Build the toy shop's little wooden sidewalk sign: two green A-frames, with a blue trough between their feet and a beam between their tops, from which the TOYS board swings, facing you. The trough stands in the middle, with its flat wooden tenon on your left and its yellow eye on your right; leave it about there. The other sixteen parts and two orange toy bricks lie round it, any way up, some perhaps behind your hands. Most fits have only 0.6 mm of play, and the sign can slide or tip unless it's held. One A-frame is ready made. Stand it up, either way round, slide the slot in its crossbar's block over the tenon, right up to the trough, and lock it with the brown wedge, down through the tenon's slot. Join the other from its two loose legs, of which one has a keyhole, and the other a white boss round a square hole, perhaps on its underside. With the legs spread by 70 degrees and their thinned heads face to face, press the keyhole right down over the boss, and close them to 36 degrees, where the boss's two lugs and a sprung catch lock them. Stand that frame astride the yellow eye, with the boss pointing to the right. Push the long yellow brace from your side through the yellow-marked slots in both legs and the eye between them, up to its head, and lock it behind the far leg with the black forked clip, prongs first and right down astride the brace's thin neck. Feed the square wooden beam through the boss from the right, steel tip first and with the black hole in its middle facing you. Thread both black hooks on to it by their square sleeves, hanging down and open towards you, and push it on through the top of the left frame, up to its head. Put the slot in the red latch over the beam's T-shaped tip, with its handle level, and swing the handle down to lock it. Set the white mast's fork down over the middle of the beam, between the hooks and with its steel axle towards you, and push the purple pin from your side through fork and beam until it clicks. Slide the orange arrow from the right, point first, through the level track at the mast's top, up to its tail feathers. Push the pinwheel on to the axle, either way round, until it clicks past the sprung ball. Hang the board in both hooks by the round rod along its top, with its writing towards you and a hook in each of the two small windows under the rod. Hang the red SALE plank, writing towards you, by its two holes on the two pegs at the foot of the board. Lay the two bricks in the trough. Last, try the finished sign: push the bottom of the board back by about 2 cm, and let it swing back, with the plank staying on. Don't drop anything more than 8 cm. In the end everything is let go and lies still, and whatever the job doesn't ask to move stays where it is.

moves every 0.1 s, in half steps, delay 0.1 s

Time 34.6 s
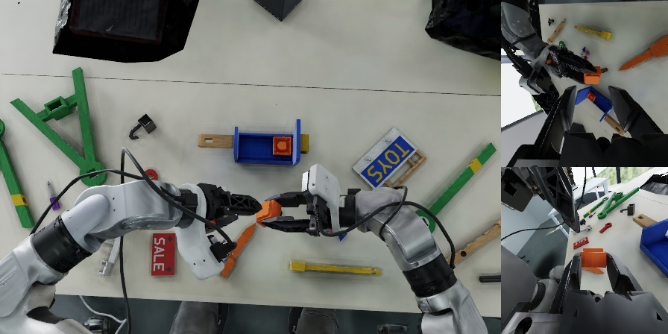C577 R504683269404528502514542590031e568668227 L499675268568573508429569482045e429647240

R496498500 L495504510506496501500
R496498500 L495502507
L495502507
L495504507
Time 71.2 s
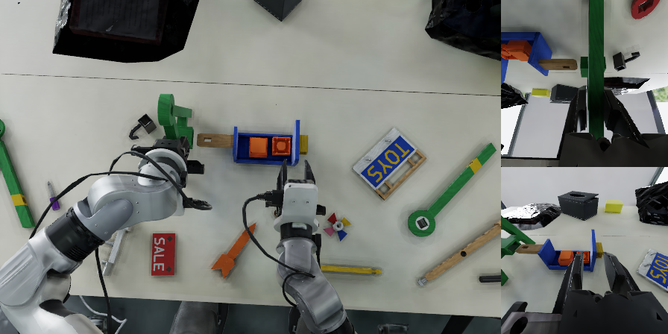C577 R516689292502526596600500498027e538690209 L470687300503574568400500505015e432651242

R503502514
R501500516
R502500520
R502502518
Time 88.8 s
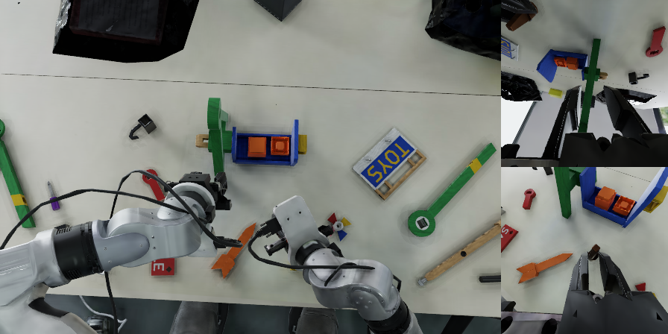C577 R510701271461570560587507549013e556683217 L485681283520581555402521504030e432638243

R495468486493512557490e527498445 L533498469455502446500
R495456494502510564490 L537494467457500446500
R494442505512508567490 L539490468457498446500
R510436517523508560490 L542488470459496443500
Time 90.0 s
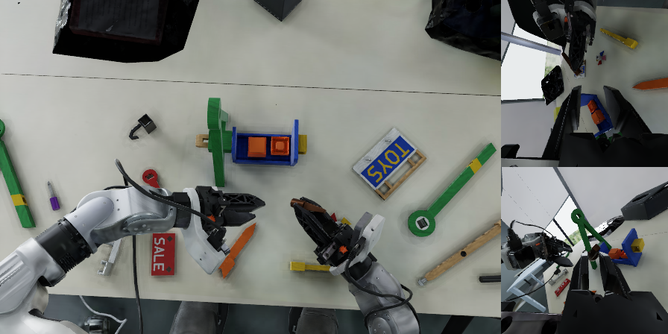C577 R517677272433486573557552563013e553686192 L504681269589544510463583458030e429648238

R493494487520496502490 L523486488474482438500e503560484
R493500493506496499490 L512478499481478443500
R494500497 L506478503485478449500
R494500497 L500484502489484463500
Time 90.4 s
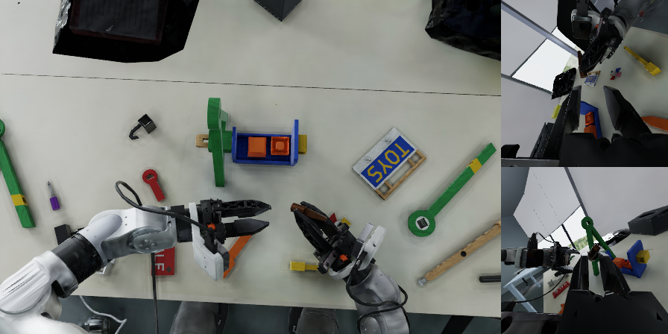C577 R517676270432476569556544571013e551687191 L507680268598514517499582443030e429657236

R494500497 L502488498494490474500
R496500496 L500492498497496488500
L502494496497498494500
L502496496
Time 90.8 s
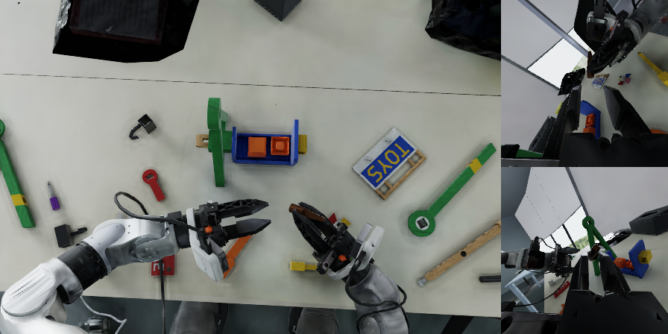C577 R516676269431475568555544571013e551687191 L506679269597502523513579440030e430660234

L502496496
L501496494
L502496496
hold
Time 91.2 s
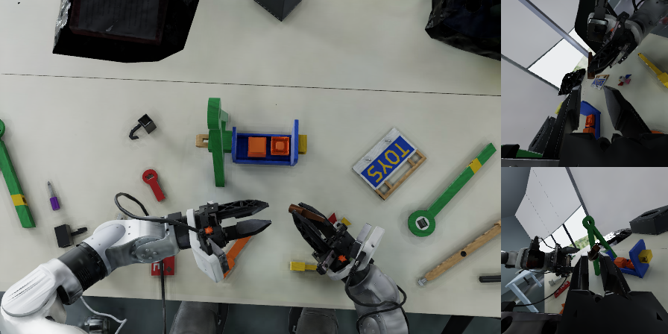C577 R516676269431476568555544571013e551687191 L507679268597501523513579440030e429660234

hold
hold
hold
L514500503502500498500
L529500506
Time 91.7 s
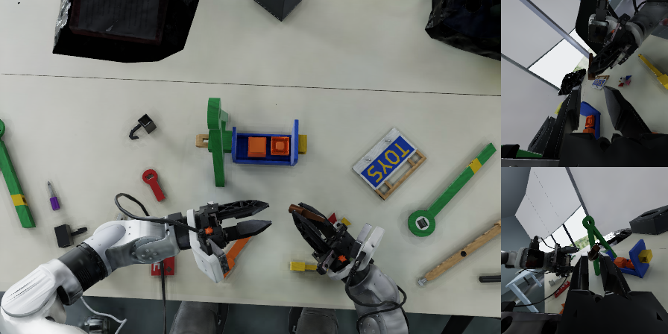C577 R516676269431475568555544571013e551686191 L507679268597501523514579440030e430661234

L539500509
L535502509
L531502505502502500500
L520504502
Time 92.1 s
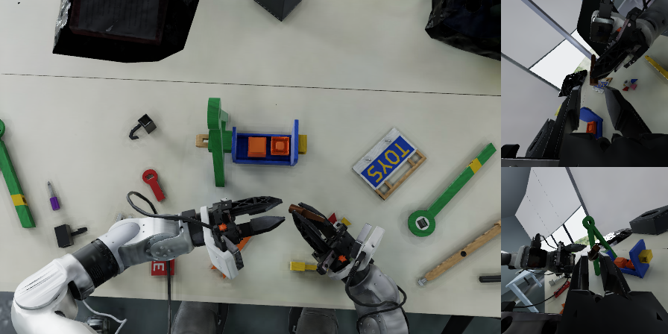C577 R516676269431475568555544571013e551686191 L512678270597499524516578440030e432663236

L516504503
L514504503
L520502502
L520502502
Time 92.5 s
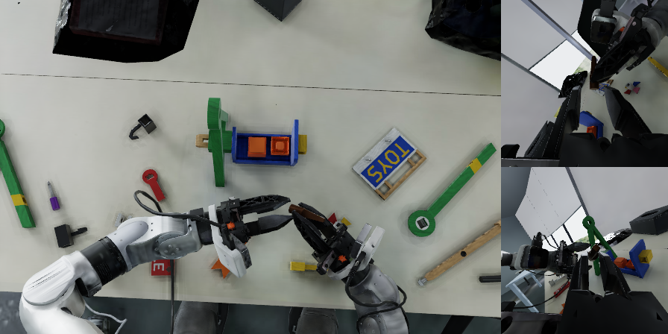C577 R516676269431475568555544571013e551686191 L515678270597498524517578440030e434664237

L522502502
L516502503
L510502501
L504502500
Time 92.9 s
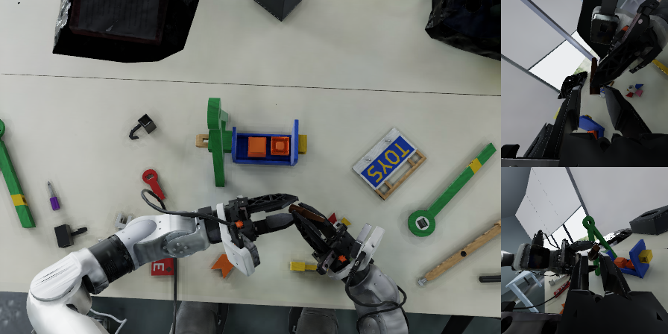C577 R516676269431475568555544571013e551686191 L518678271597498524516578440030e436665239

L504502500
L504502498
L504500498
hold
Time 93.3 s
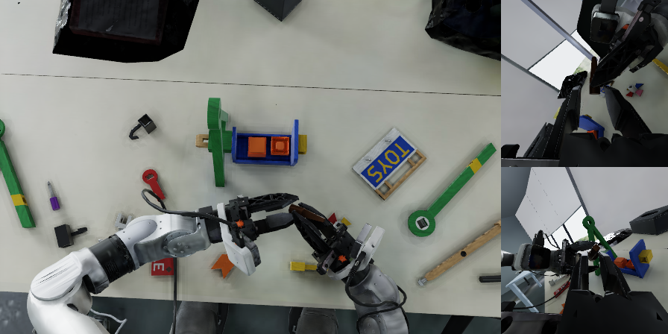C577 R516676269431475568555544571013e551686191 L518678271597498524516578440030e436665239

L502500500500502502469
L502502500500502500469
L500498502500500500482
L502498498500500498487
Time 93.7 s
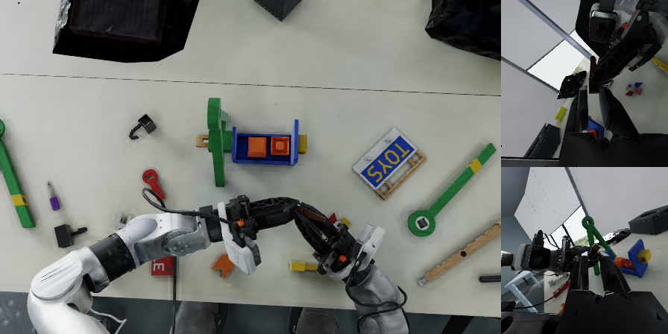C577 R517676269431476569555544571014e551686191 L518679271597499523515579440013e436665239

L500498498500500500487
L500498498500500500487
hold
hold
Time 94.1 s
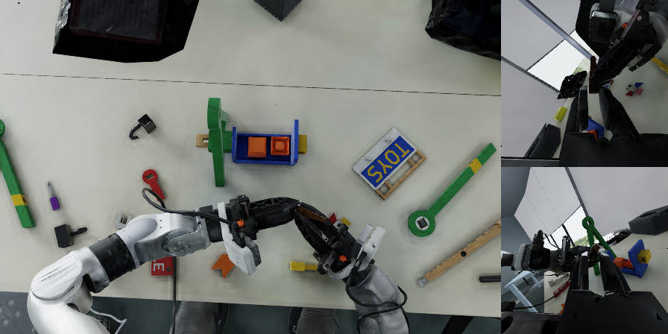C577 R517676269431475569555544571014e551686191 L518679271597499523515579441013e436665239

hold
hold
R500502500500500500514
R500502500500500500513
R500502500498500500510
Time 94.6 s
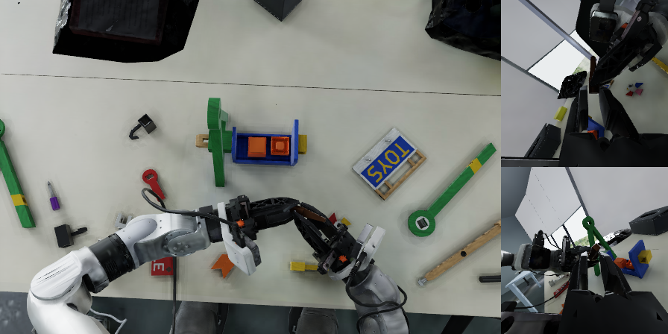C577 R516676269431475568554544572020e551686191 L518678271597499523515579441013e436665239

R504504504
R504504504
R504502502
hold
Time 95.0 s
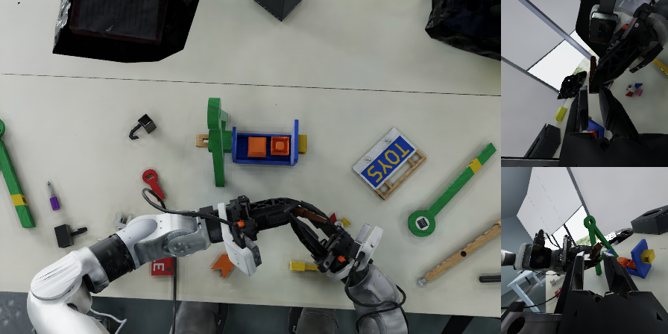C577 R516676269430475567554544572025e551687191 L518678270597499523515579441013e436665239

hold
hold
hold
hold
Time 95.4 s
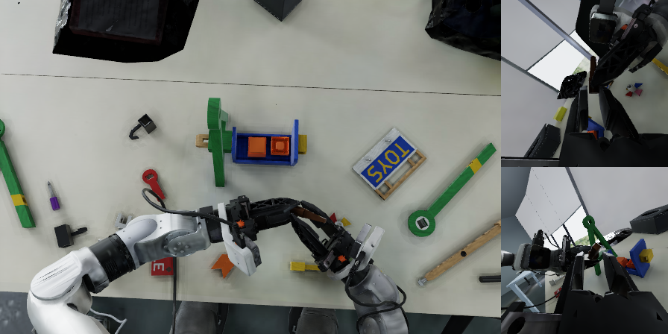C577 R516676269431476568555544571025e551686191 L518679271597499523515579440013e436665239

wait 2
R517506482
R533512465
R544514452
R548510452
